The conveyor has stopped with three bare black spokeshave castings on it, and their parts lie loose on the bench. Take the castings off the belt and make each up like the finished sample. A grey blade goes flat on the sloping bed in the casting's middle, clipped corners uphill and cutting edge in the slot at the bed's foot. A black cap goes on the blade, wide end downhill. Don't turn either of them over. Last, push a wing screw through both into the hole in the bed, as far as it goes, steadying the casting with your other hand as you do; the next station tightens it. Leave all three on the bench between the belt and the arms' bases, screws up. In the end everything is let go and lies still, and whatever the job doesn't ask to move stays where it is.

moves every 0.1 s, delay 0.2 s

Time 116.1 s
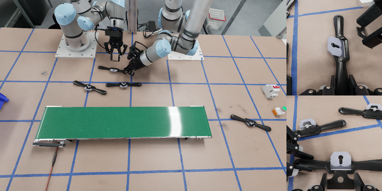C560 R464665403493579439401503516043 L478675392434575512518500598024

R495518477499496495490
R496514485499498497490
R497510491
R496507495500501501490
R496504497501503503490
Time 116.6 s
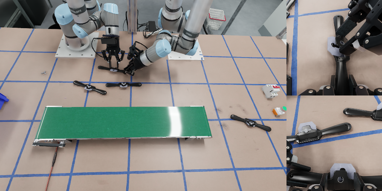C560 R463671395502578437401511510043 L478675392434575512518500598024

R496504498501505506490
R497503497502507508490
R499502497501507509490
R500502497501506508490
R500501498501505506490
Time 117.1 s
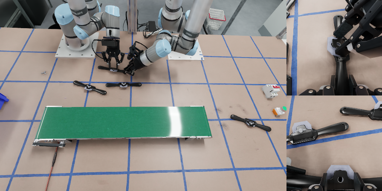C560 R461673393497579438401507513043 L478675392434575512518500598024

R501500499501503504490
hold
hold
hold
hold
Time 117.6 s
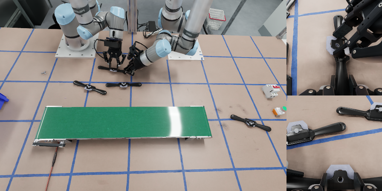C560 R461674393490579439402501518043 L478675392434575512518500598024

hold
hold
hold
hold
R500500500500500500514
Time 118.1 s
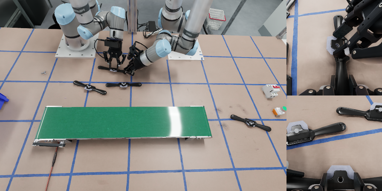C560 R462674393489579440402500518043 L478675392434575512518500598024

R500500500500500500512
R500500500500500500512
R500500500500500500512
R500494504500500500512
R501488508
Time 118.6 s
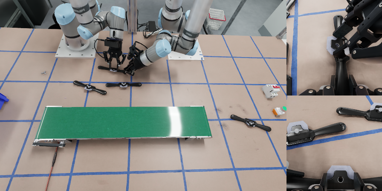C560 R462674393489579440402500518043 L478675392434575512518500598024

R488482497503493504500
R476478483506487509500
R459482460510479514500
R446486442514472518500
R433491431516466520500
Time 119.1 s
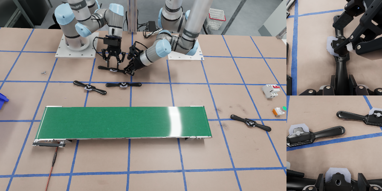C560 R461670393490579440401499515055 L478675392434575512518500598024

R425494426518461521500
R415496435519455522500
R427497450517461518500
R417498457518456519500
R432498469515463515500
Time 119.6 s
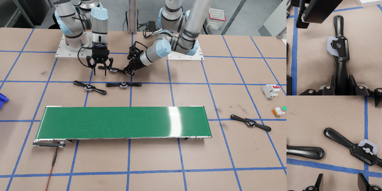C560 R443667374491586451404479481055 L478675392434575512518500598024

R425499483516459515500
R438499492513466512500
R431499501515462512500
R445500505512470509500
R436501514514464510500
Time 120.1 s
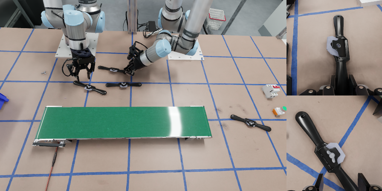C560 R422667366493592462423471443055 L478675392434575512518500598024

R449501513511471507500
R438501519513464508500
R451501516510471506500
R439501521513464506500
R452501518510472504500
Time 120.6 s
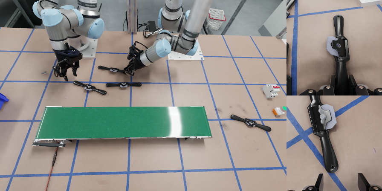C560 R404667369495596473451474417055 L478675392434575512518500598024

R438501523513464505500
R428502529514458504500
R416503534516450504500
R415503536516450503500
R418504536516451501500
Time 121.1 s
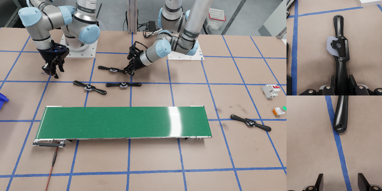C560 R389667374497598482480482404055 L478675392434575512518500598024

R433503530513460500500
R448503524510469499500
R467502516506480499500
R481501510504489499500
R490501505502494500500
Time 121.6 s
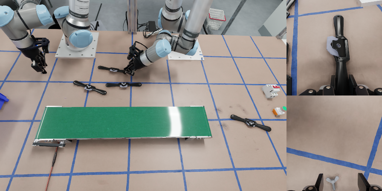C560 R365668384499600497530498405055 L478675392434575512518500598024

R495500503
R498500502
hold
hold
hold
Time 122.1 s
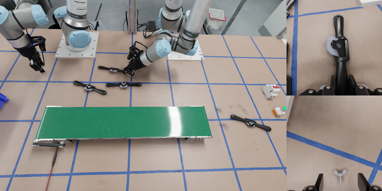C560 R361668386500600500537500407055 L478675392434575512518500598024

hold
hold
R501507499500497499481
R502513499500493499481
R502521499500491500481
R504527500500490500490
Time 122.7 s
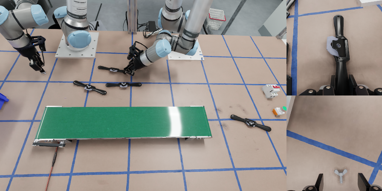C560 R361669386500600500538500407055 L478675392434575512518500598024

R503525500500492500488
R503521500500494500500
R502514500500497500500
R502509500
R502505500
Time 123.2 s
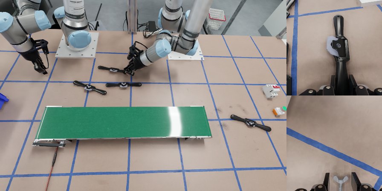C560 R361675386500600500545500411036 L478675392434575512518500598024

R502503500
R502502500
hold
hold
hold
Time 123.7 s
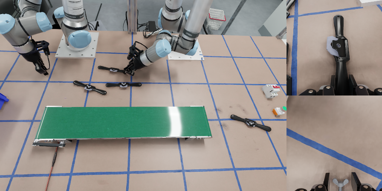C560 R361677386499600500546500411036 L478675392434575512518500598024

hold
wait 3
R500500500500500500464
R500500500500500500464
R500500500500500500464
hold
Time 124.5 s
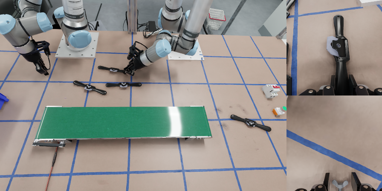C560 R362677386500600500546500411036 L478675392434575512518500598024

R501491500500499500472
R503482500501499500476
R527476499507492498476
R551472498513486496476
R577474498520479494490
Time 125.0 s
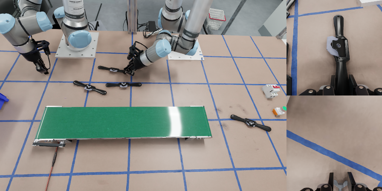C560 R362676386500600500546500411024 L478675392434575512518500598024

R596476498525475492490
R608478498527472490490
R614480499529470488490
R618482499529470486490
R619483499529470484490
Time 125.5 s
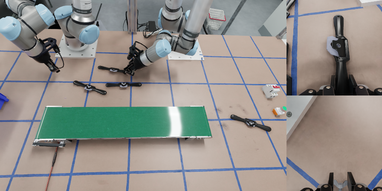C560 R382669385505598517562511422024 L478675392434575512518500598024

R621483499529471482490
R621484499529472480490
R621483499528473478490
R620484498528474477490
R611485498525478477490
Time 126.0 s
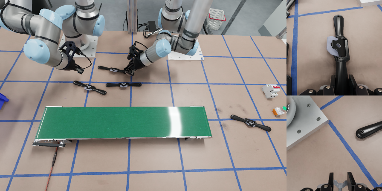C560 R421663384511586551586517453024 L478675392434575512518500598024

R601486498523481479490
R579489499518485483490
R561491499514489486490
R539494499509493491490
R524497499505496494490
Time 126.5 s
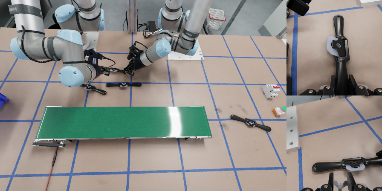C560 R452659383514567573597505477024 L478675392434575512518500598024

R513498500503498497490
R506499500
R503500500
hold
hold
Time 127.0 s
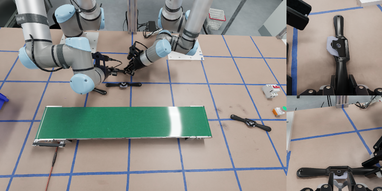C560 R460658383514562577598501481024 L478675392434575512518500598024

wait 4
R501504508
R502507516499499499490
R505515530499498498490
R507520541499498497490
R507524543499498497490
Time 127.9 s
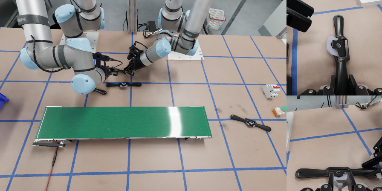C560 R460659384514561578598500482024 L478675392434575512518500598024

R507526542499498498490
R506524535
R505521528
R503515519
R502509511
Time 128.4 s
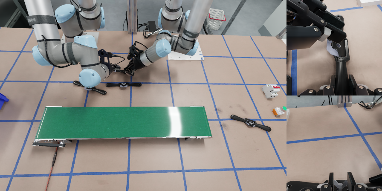C560 R462665396514562578599498484024 L478675392434575512518500598024

R501506505
R500505501
R500505499
R499506498
R499505498
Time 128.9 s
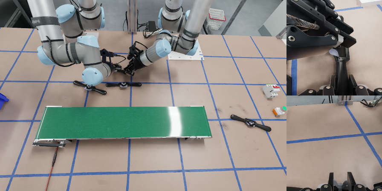C560 R463668399514562577599497484024 L478675392434575512518500598024

R499503498
R499501498
R499500497
R499499497
R499498496
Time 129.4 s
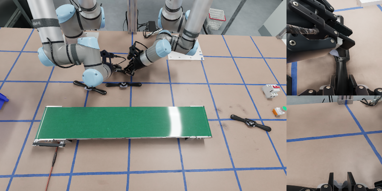C560 R463670399514562577599498484024 L478675392434575512518500598024

R499499497
R499499498
R499500498
R499502497
R499503497
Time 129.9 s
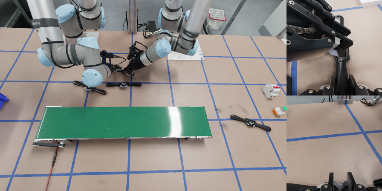C560 R463669398514562577599497484024 L478675392434575512518500598024

R499504496
R499503497
R499502498
hold
hold
hold
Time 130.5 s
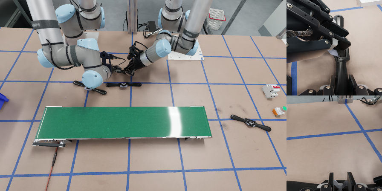C560 R462670397514562577599498484024 L478675392434575512518500598024

hold
R500501499
R500502498
R500503497
R500503497
R500503497
R499503497
R499503497
R499502498
R500502498
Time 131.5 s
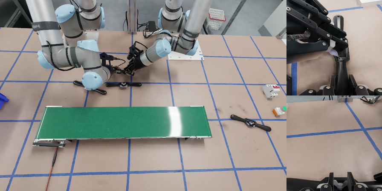C560 R462671396514562577599498484024 L478675392434575512518500598024

R500501498
R500501498
R500501498
R500501498
R500501498
R500501498
R500501498
R500501498
R500501498
R500501498
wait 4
R500501499500500500514 L500500500500500500521
R500500500500500500514 L500500500500500500521
R500500500500500500514 L500500500500500500521
R500500500500500500514 L500500500500500500521
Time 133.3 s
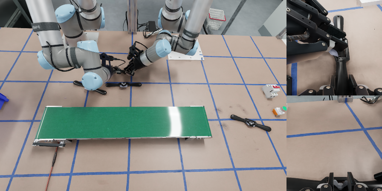C560 R462671396514561578599498484024 L478675392434575512518500598024

R499495494500500500514 L503491499500500500521
R498489489 L505483499500500500506
R496470479 L512461497
R495452471 L518441496
R494439468 L521428496
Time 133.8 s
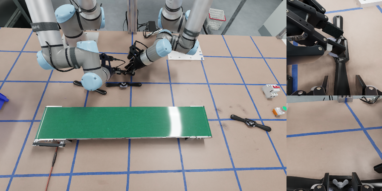C560 R462670395514561578599498484038 L479673392434575512518499598045

R494431469 L523421496
R495439475 L520431497
R496449481 L516443498
R498466488 L511462499
R499479493 L507477499
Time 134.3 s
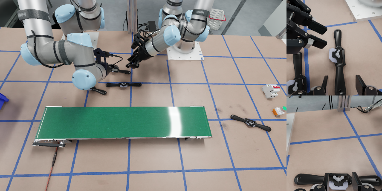C560 R460654386514561578599498484038 L485654391434575512518499598045

R500488497 L504487499
R500494499 L502494499
R500496499 L501497499
R500498500 L500498499
hold
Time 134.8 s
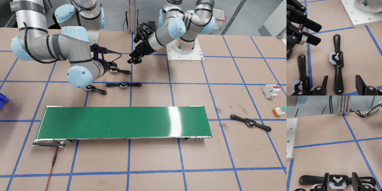C560 R460648384514561578599498484038 L487647390434575512518499598045

hold
hold
hold
hold
hold
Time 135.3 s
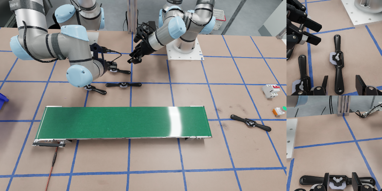C560 R460647384514561578599498484038 L487646390434575512518500598045

hold
hold
hold
hold
hold
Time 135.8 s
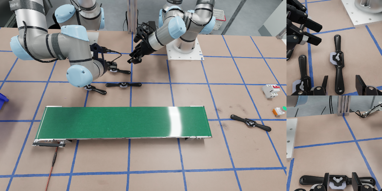C560 R460647384514561578599498484038 L487646390434575512518500598045

hold
hold
hold
hold
